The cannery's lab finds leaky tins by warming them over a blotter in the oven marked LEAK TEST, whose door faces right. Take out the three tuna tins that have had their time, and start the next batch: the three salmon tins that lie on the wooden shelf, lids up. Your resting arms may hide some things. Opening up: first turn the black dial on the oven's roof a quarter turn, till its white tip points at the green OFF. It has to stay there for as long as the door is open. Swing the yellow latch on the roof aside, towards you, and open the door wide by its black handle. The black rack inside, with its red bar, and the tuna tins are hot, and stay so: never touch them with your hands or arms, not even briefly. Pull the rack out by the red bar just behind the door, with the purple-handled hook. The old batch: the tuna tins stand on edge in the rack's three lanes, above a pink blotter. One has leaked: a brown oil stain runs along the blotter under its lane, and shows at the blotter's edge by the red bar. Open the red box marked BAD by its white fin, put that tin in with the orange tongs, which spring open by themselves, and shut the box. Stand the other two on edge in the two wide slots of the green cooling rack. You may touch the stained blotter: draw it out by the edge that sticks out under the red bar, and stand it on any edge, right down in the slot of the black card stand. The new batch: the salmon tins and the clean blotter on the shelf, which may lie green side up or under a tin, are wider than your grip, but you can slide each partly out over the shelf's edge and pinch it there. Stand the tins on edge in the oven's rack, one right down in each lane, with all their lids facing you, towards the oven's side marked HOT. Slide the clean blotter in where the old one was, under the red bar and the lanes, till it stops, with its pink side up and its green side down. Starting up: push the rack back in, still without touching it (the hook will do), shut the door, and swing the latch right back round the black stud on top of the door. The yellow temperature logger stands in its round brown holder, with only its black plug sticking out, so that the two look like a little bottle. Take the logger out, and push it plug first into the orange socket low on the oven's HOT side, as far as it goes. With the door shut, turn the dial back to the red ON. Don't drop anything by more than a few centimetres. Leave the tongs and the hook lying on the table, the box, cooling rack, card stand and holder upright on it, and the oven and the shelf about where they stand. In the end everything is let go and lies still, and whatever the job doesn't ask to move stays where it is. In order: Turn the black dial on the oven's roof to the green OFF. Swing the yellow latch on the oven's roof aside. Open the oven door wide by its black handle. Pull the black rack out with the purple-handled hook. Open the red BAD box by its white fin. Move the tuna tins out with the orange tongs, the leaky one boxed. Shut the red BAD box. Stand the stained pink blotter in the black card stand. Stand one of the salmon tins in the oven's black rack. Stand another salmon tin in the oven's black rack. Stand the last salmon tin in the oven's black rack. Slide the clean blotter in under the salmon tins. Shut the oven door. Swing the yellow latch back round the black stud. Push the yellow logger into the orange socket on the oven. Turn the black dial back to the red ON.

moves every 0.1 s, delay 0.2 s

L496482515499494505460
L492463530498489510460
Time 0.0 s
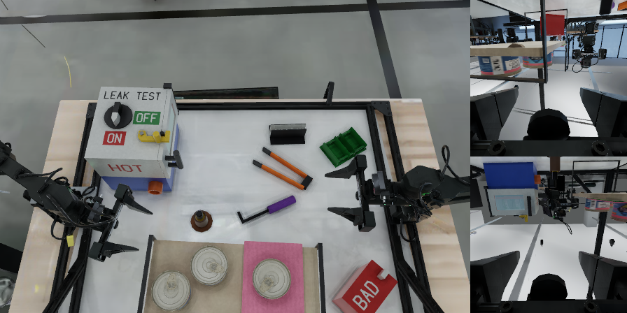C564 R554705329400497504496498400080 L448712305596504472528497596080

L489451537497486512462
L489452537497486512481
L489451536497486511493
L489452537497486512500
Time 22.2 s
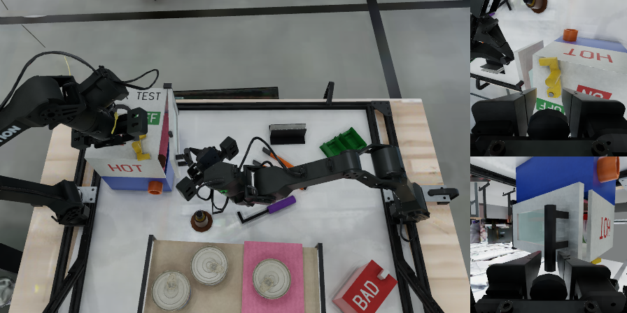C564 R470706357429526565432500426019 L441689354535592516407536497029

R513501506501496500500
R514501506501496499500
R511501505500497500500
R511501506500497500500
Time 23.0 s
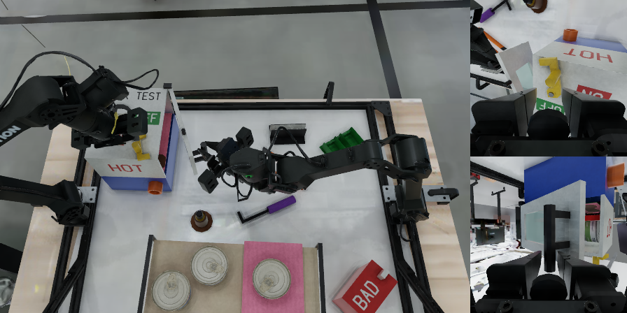C564 R480706361423526558440500420019 L441689354535592516407536497029

R511501508500496499500
R512501509501496499500
R510501507501497500500
R510501507500497500500
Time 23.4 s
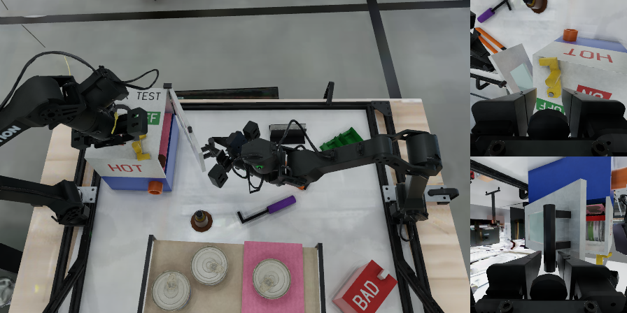C564 R484706364420527554444500417019 L441689354535592516407536497029

R510501509500496500500
R512501510500496500500
R509500508500497500500
R509500509500497500500
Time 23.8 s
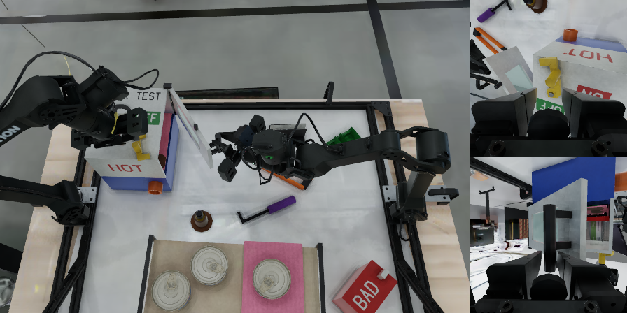C564 R488706367417526550448500414019 L441689354535592516407536497029

R509500510501496500500
R510501512501496500500
R508501509500497500500
R508501509500497499500
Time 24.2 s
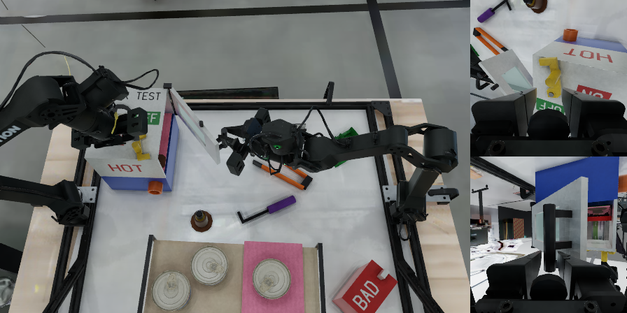C564 R492706371415526546453500412019 L441689354535592516407536497029

R509500511500496500500
R509501512500496500500
R507501510500497500500
R507500510501497500500
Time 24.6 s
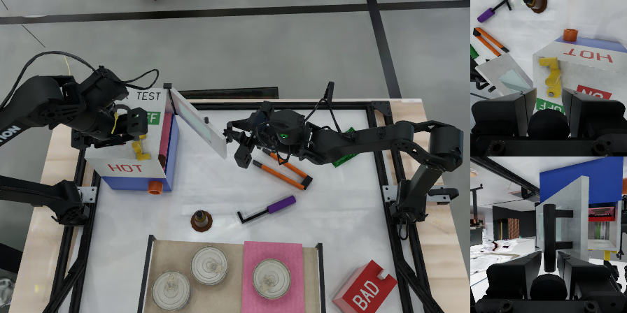C564 R495706376413526541457499410019 L441689354535592516407536497029

R507501511501496499500
R508501513500496499500
R506500510500496500500
R505500511500497500500
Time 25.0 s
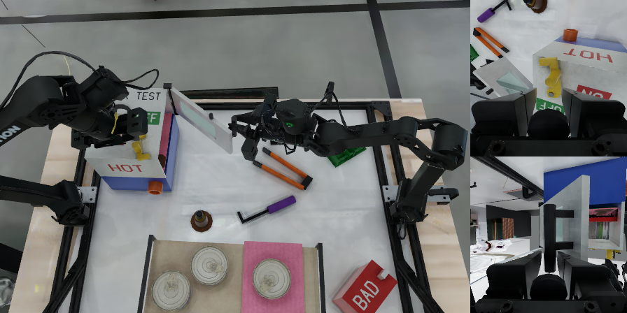C564 R498706380411527537462500408019 L441689354535592516407536497029

R506501512500496500500
R506500514500496500500
R505500512500497500500
R504500511500497500500
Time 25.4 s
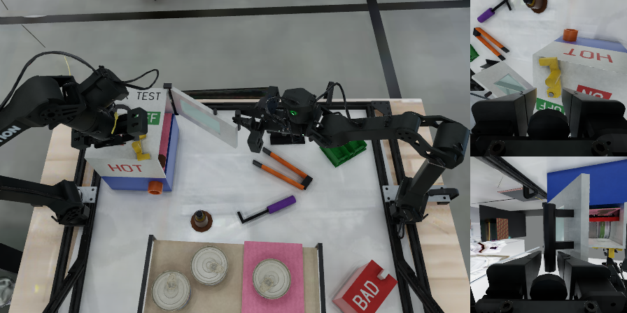C564 R500706385409526532466499406019 L441689354535592516407536497029

R504500513501496500500
R504500514501496500500
R503501511500497499500
R503501512500496499500
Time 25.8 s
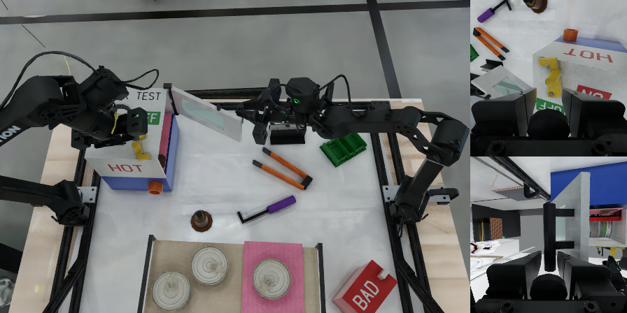C564 R502706390407526528471499404019 L441689354535592516407536497029

R503500514500496500500
R503501514500496500500
R503500512500497500500
R502501511500497500500
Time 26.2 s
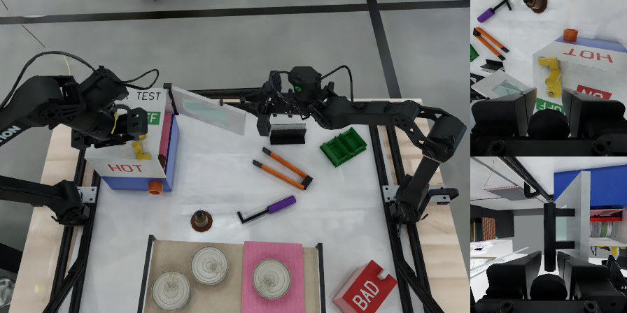C564 R503706395406526524475499403019 L441689354535592516407536497029

R501501510
R501500510500498500500
R500500509500498500500
R500501508500498499500
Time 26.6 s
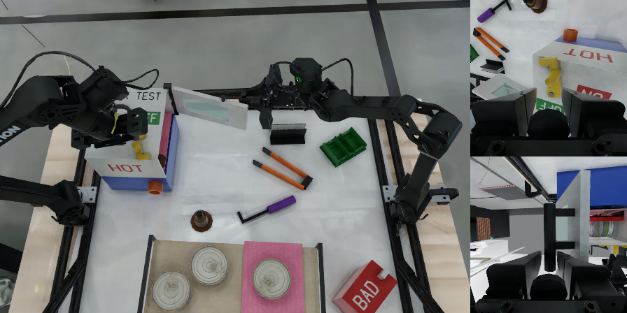C564 R504706399406526520479499402019 L441689354535592516407536497029

R501501506500498499500
R501501505
R500501505500498500500
R500500505
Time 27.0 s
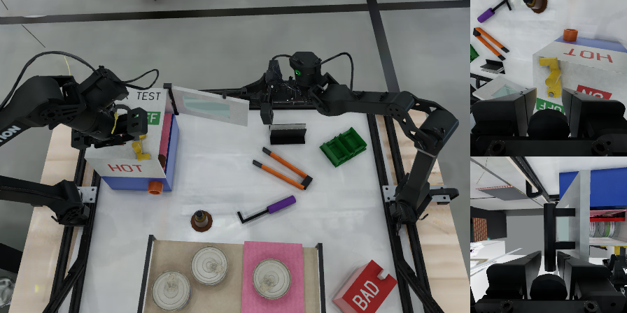C564 R504706401405526517482499402019 L441689354535592516407536497029

R500501505
R500501505500499500500
R500499505
R500500505500498500500
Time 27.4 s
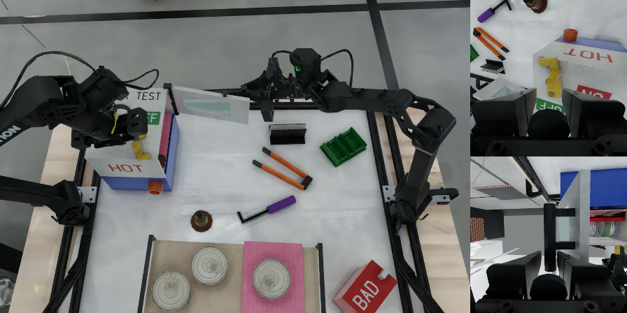C564 R504706403405526516483499401019 L441689354535592516407536497029

R500501505
R500501506
R500500506500499500500
R500500505
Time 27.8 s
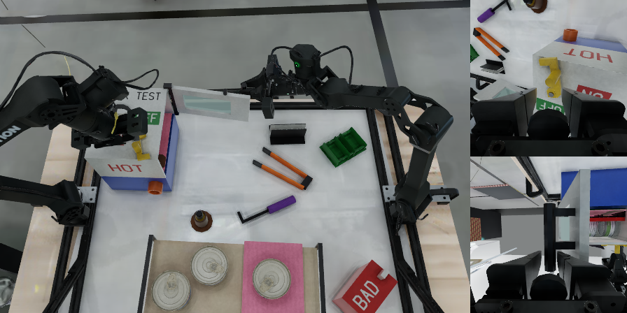C564 R504706405404526514485499401019 L441689354535592516407536497029

R500501505500499500500
R500500502500499500507
R500501501500499500507
R500501500500500499505
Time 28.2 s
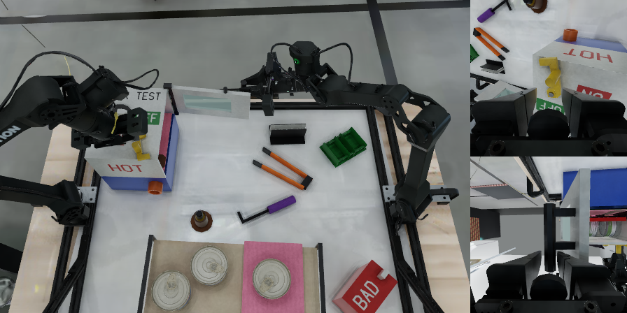C564 R504706407404526512487499401021 L441689354535592516407536497029

hold
hold
hold
hold
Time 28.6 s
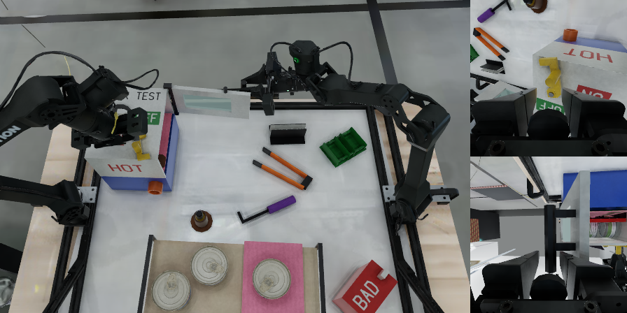C564 R504706407405527513487499401026 L441689354535592516407536497029

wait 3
R511491498
R523483497
R531474488
R534469480
R521481485500499500520
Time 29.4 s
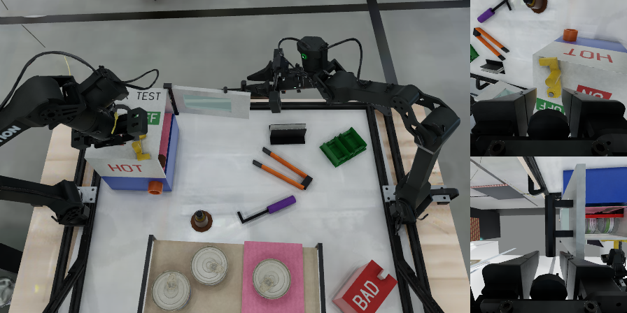C564 R511699406404526513486499401026 L441689354535592516407536497029

R507495495500500500519
R500502500500500500511
hold
hold
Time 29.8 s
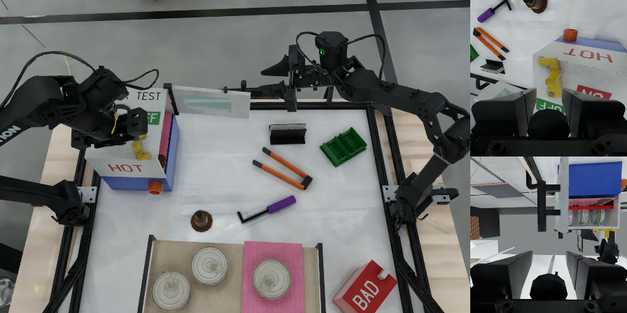C564 R516694402404526513487499401044 L441689354535592516407536497029

hold
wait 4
R499506495499499499500
R496519481499496496500
R494536463500492493500
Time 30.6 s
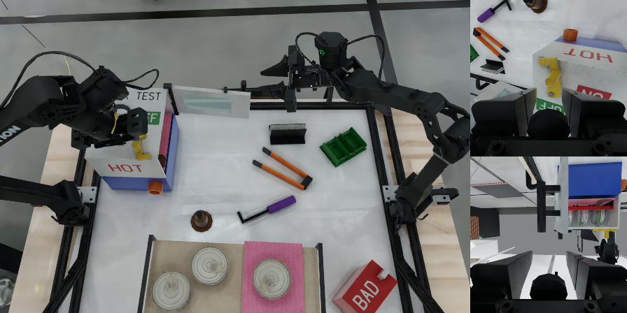C564 R516694402404526512487499401044 L441689354535592516407536497029

R494550445501488491500
R499561432501485488500
R507566422501483487500
R517568418502482486500
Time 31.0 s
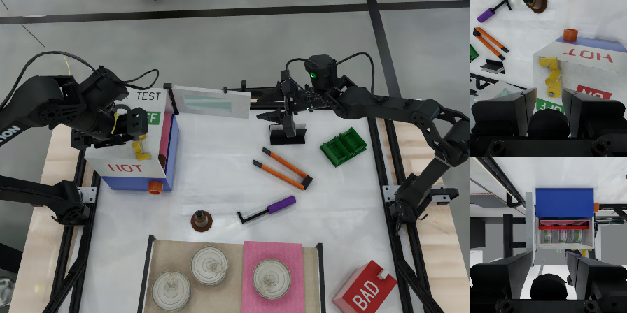C564 R514713381408538497503499400044 L441689354535592516407536497029

R526565420502481487500
R532557428503482488500
R534547440503484490500
R530534455502488492500
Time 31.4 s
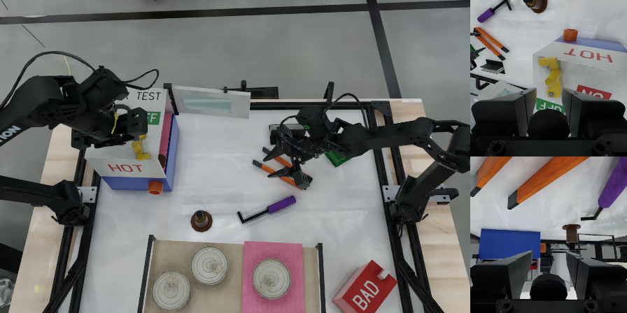C564 R524738349420554475529499404044 L441689354535592516407536497029

R520520473501493495500
R508507490501497498500
R501501499
hold
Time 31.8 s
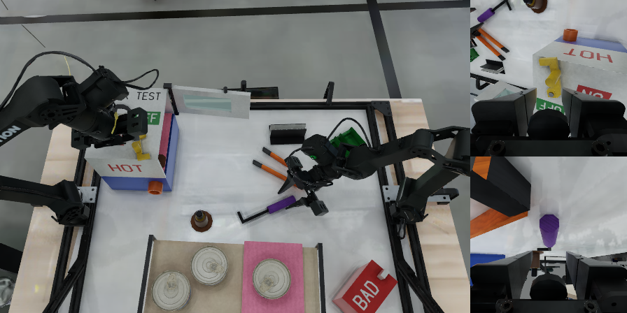C564 R533747336428561468540499408044 L441689354535592516407536497029

hold
hold
L511490511504507501471
L521479522507514502471
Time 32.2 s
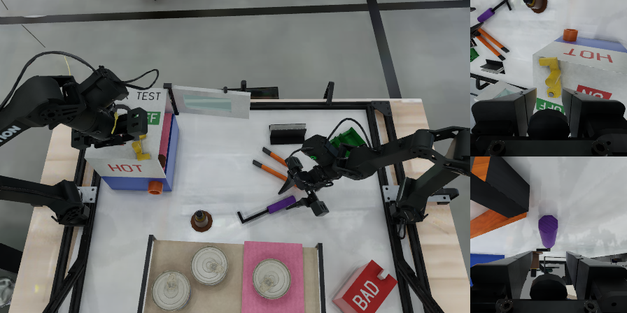C564 R533747336428561468540499408044 L441689354535592516407536497029

L515484516505510502484
L504495505502503501500
hold
hold
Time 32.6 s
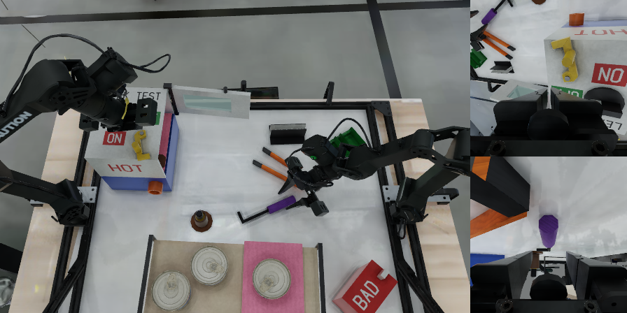C564 R533747336428561468540499408044 L446684359535592517406534510000

hold
hold
L502500501500502500500
L507500505502505501500
L514500512504508502500
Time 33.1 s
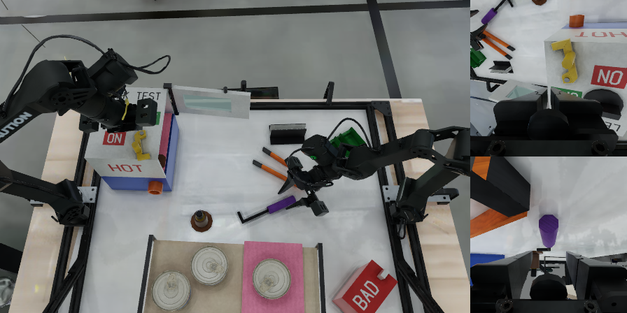C564 R533747336427561468540499408044 L446684359535592518406533510000

L521500518506512504500
L527502523507516505500
L530504528509519505500
L532508532509520506500
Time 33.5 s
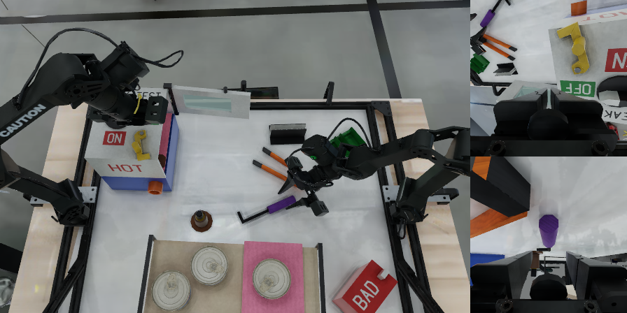C564 R533747336427561468540499408044 L454685365534592518408528528000

L533510533510521507500
L533513534509521507500
L531515534509521507500
L528517532508519506500
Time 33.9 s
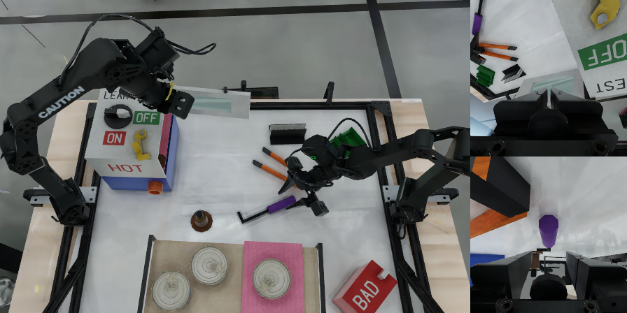C564 R533747336428561468540499408044 L467690378531593520419515556000

L525516528508517505500
L520515524506515505500
L514512519505511504500
L509507512503506502500
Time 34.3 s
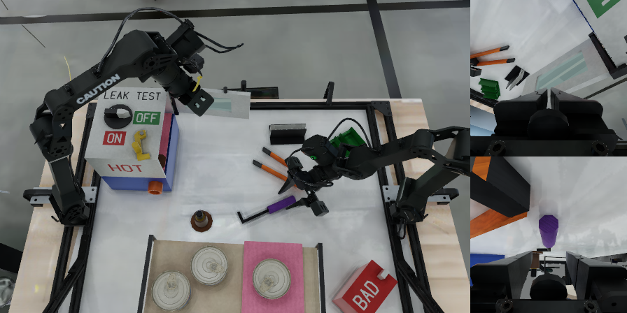C564 R533747336428561468540499408044 L477697389530593521435504576000

L504503504
hold
hold
hold
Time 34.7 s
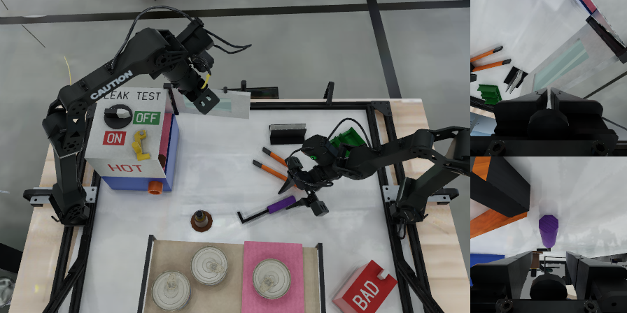C564 R533747336428561468540499408044 L479699392529593521439501579000

hold
L500506500
L500512500
L500516501
L501511501
L501506506
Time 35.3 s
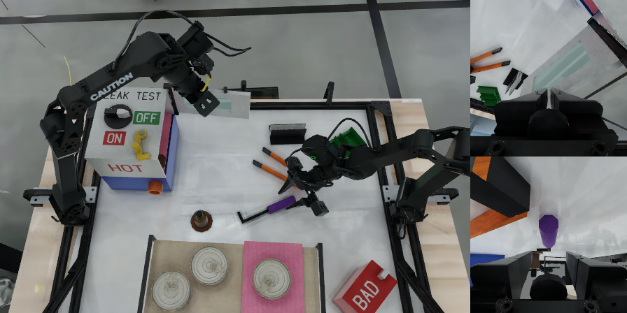C564 R533747336428561468540499408044 L479703392529593521439501579000

L501504511
L502505514
L502504514500499500500
L502500515501497499500
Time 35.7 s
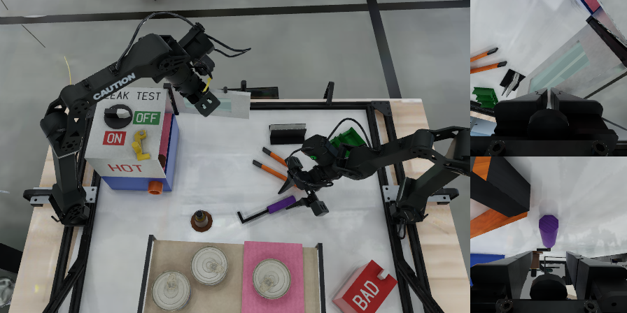C564 R533747336427561468540499408044 L479705396529593522439500579000

L502499516501497499500
L501499512
L500500512501498499500
L499501513502497498500
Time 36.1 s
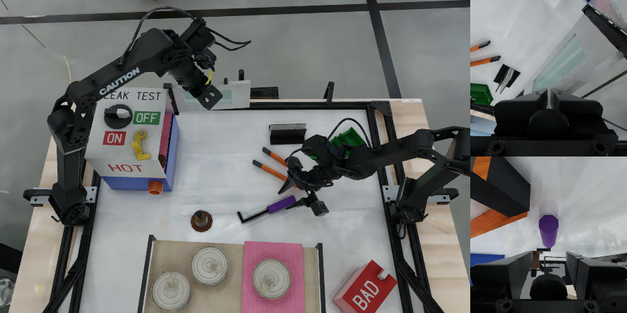C564 R533747336427561468540499408044 L480705401529593523437501577000

L498500515502496497500
L499501512502498498500
L498500511502498498500
L497500510502498498500
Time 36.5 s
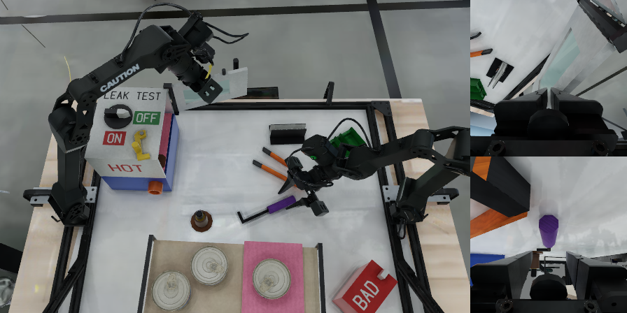C564 R533747336427561468540499408044 L480705406531591527434501575000

L497500511502497498500
L497500511502498498500
L497500509502498498500
L498500505
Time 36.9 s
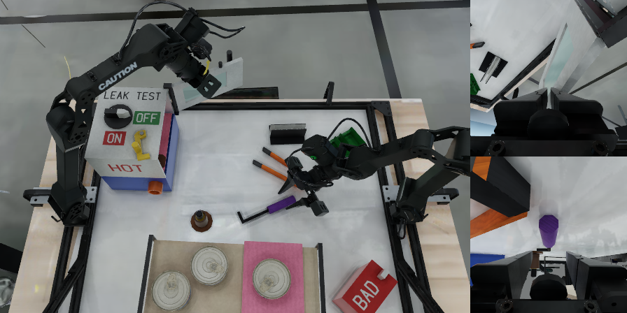C564 R533747336427561468540499408044 L479706410533590530432501573000

hold
L501486498
L503470495
L502477496
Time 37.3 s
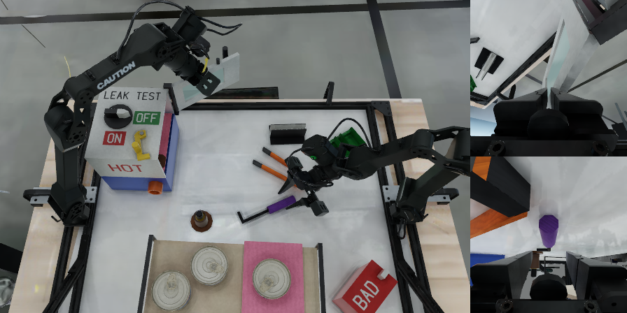C564 R533747336427561468540499408044 L479704412534589531431501572000

L501493498
L500502501
hold
hold
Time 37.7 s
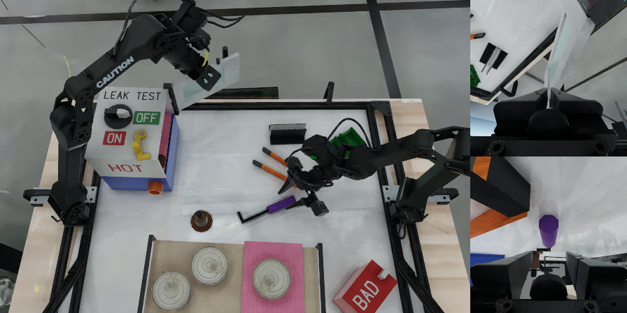C564 R533747336427561468540499408044 L479698410534589531431501573000

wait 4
L502499495500501500500
L508495481500505499500
L515490461501509499500
L519485440502514498500
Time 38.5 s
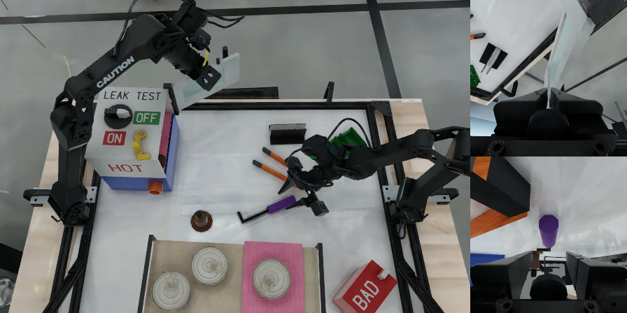C564 R533747336427561468540499408044 L480697408534589531433500574000

L519482424502518496500
L514482411502521495500
L506484401502524495500
L494487395502526494500
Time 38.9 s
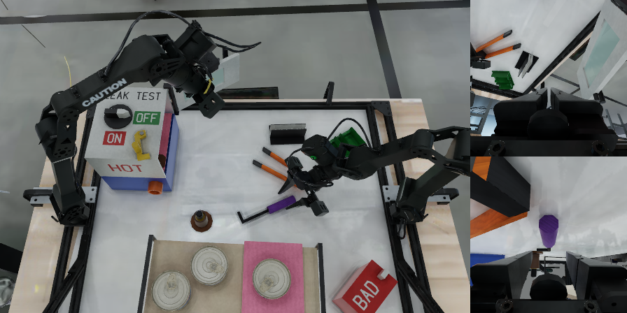C564 R533747336427561468540499408044 L487690379545586524452501588000

L482490394501528494500
L471495398501529494500
L461499406500528493500
L453505416499528493500
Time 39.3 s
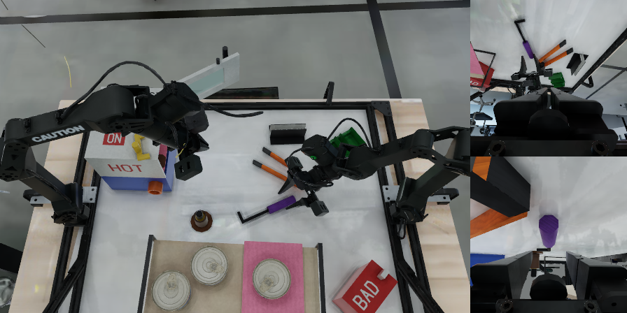C564 R533747336427561468540499408044 L481686336558582506488502599000

L448509428499527494500
L447513441499525495500
L451514452498523495500
L456515464498520496500
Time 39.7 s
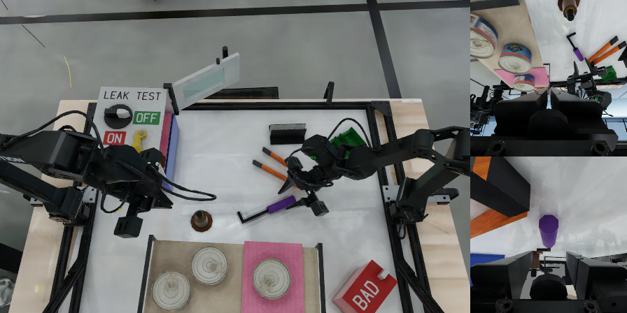C564 R533747336427561468540499408044 L460688306562576481527502596000

L464513473498516496500
L473511482499512497500
L484507491499507499500
L494502497
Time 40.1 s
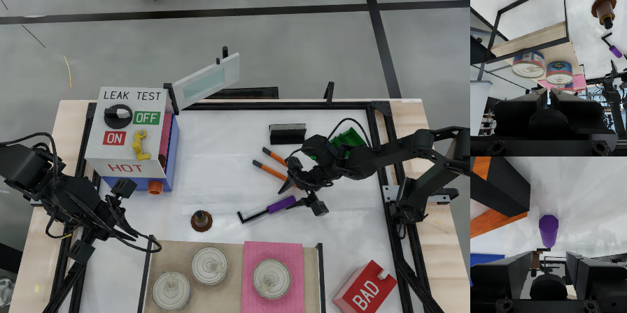C564 R533747336427561468540499408044 L445693295560572465548502587000

hold
hold
hold
hold
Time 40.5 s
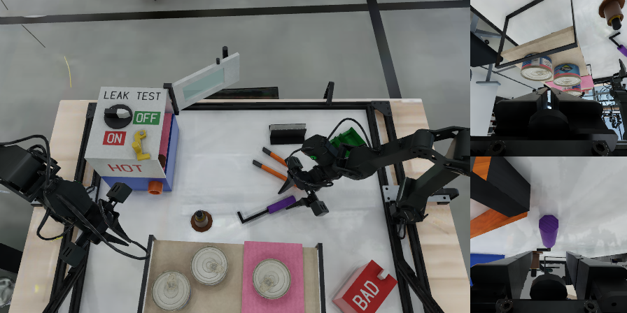C564 R533747336427561468540499408044 L444693294559572463550503587000

R500503499
R499506499
R499507500
R499507500
R499506499
R499505499
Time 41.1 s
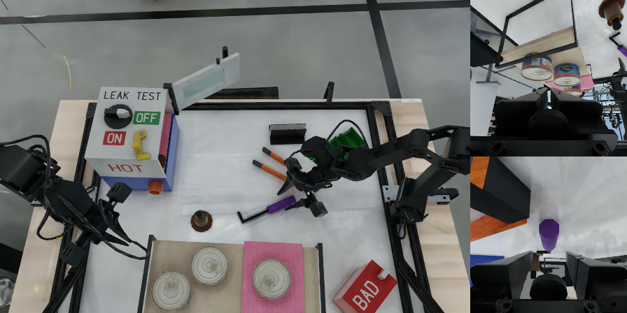C564 R532749336427561468540500408044 L444693294559572463550503587000

R499504499
R500504499
R500504500
R499505500
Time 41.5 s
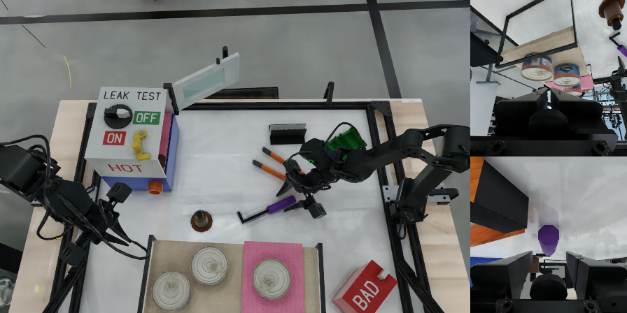C564 R532751336427561468540500408044 L444693294559572463550503587000

R499506499
R499505499
R499505499
R499505499
